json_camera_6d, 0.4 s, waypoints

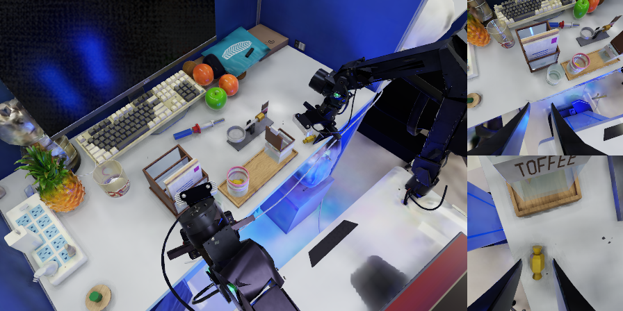R 252 -59 946, -30 67 67, -49 -72 50, 41. L -57 146 601, -26 -5 96, 91 -34 23, 31. Camera 766, 0 -56 -83
{"right": {"position": [0.252, -0.059, 0.946], "rotation": [-0.817, 0.180, -0.548, -0.490, -0.717, 0.495], "gripper": 0.041}, "left": {"position": [-0.057, 0.146, 0.601], "rotation": [-0.317, -0.939, -0.131, 0.912, -0.340, 0.231], "gripper": 0.031}}

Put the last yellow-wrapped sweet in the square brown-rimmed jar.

{"right": {"position": [0.252, -0.058, 0.949], "rotation": [-0.826, 0.174, -0.535, -0.475, -0.726, 0.497], "gripper": 0.009}, "left": {"position": [-0.058, 0.146, 0.601], "rotation": [-0.317, -0.939, -0.131, 0.912, -0.340, 0.231], "gripper": 0.032}}
